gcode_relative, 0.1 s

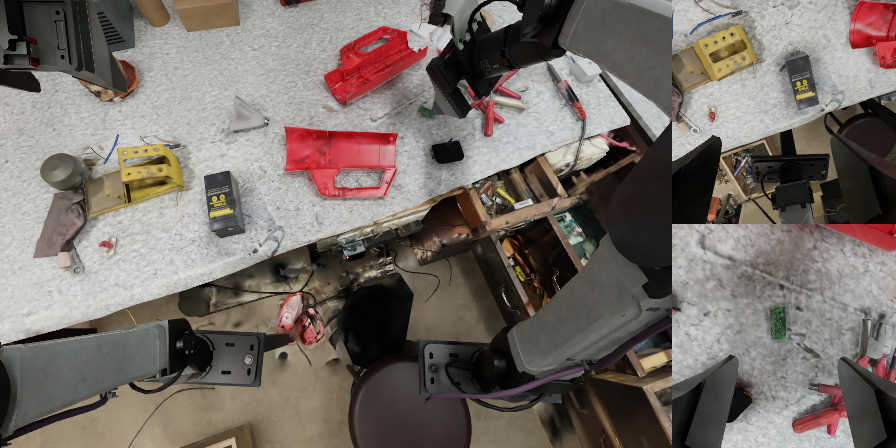R 460 -175 81, 40 48 -78, 83 -55 9, 78. L 274 273 299, 47 0 -88, 0 -100 1, 87. Camera 52 0 543, 31 3 -95, 4 -100 -2

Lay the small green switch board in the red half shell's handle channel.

T1 G91 G1 X2.5 Y4.7 Z-11.1 A0.0 B1.0 C0.6 S55.7
